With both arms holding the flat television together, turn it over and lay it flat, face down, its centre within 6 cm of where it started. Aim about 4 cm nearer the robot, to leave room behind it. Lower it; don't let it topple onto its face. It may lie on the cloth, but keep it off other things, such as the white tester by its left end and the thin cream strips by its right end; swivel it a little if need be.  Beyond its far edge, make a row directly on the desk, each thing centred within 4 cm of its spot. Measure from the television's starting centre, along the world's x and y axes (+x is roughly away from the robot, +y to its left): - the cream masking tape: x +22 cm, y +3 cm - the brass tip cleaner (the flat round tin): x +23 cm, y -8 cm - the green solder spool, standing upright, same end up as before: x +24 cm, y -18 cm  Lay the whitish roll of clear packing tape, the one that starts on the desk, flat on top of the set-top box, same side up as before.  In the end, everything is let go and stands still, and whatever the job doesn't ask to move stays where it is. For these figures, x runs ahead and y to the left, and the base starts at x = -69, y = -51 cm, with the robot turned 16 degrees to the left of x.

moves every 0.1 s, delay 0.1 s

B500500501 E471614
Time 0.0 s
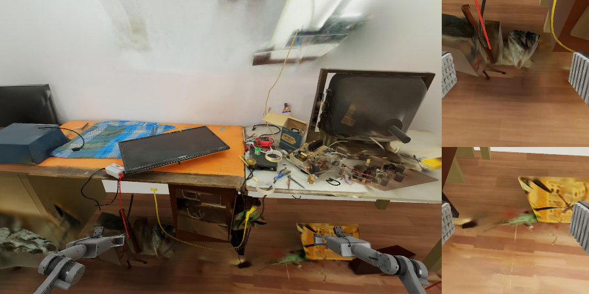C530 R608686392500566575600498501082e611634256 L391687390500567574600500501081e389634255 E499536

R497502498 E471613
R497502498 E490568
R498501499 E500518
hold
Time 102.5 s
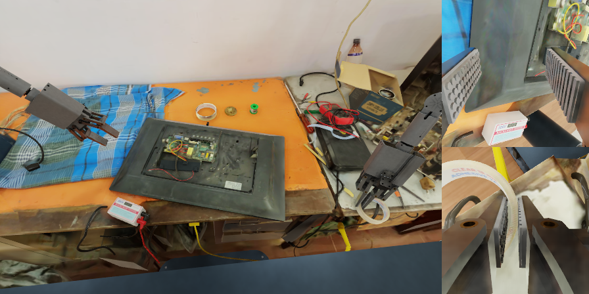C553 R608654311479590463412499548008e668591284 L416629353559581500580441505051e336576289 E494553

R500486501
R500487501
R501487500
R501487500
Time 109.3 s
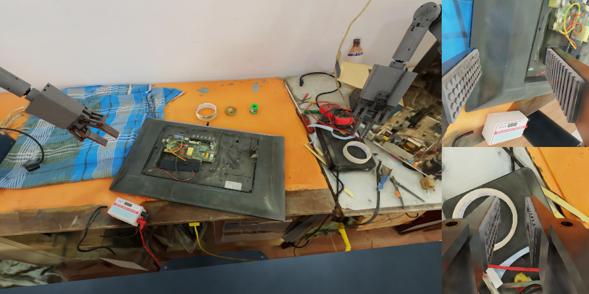C553 R610628357483591462409499540020e649573324 L416629353559581500581441505051e336576289 E494553

hold
hold
hold
hold
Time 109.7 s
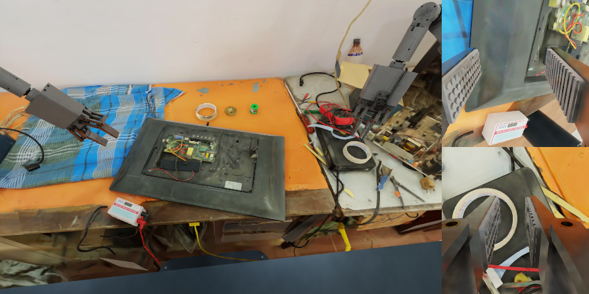C553 R610628357483591462409499540020e649573324 L416629353559581500581441505051e336576289 E494553

hold
hold
hold
hold
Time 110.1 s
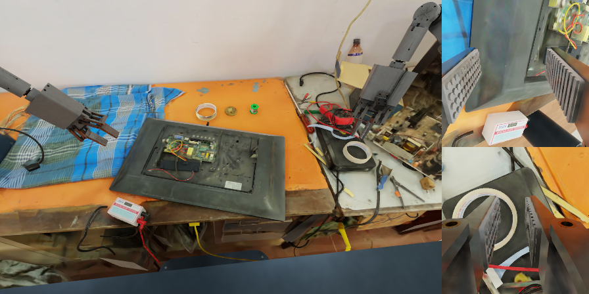C553 R610628357483591462409499540020e649573325 L416629353559581500581441505051e336576289 E494553

hold
hold
hold
hold
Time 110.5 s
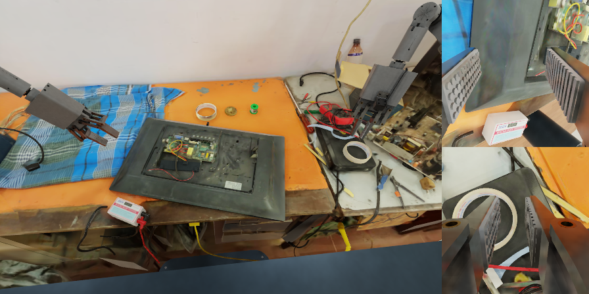C553 R610628357483591462409499540020e649573325 L416629353559581500581441505051e336576289 E494553

done
